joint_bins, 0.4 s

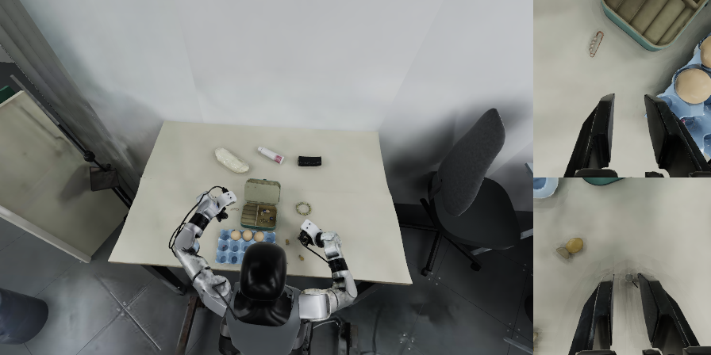R joints -33 -43 17 4 11 35 58, 315 -137 12, 34 62 -71, 87 -50 -2, 20. L joints -87 63 -64 24 -27 54 -65, 355 188 94, 20 -27 -94, -82 -58 0, 26. Camera -145 -5 1119, 56 3 -83, 7 -100 1

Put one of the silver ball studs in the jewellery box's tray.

127 129 128 132 128 124 128 63 128 128 128 128 128 128 128 80
